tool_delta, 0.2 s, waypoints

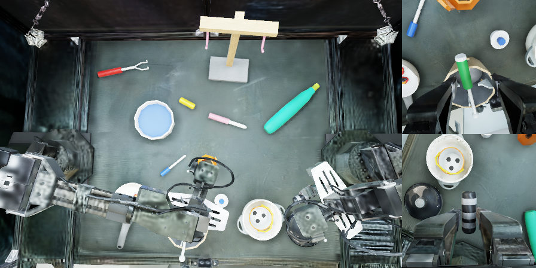R 234 629 -81, -28 95 -13, -43 0 90, 19. L -31 682 -113, 2 100 1, 96 -2 -29, 44. Camera 843, -3 99 11, 100 3 0

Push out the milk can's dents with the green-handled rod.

R500500500500500500481 L497491508502500493500
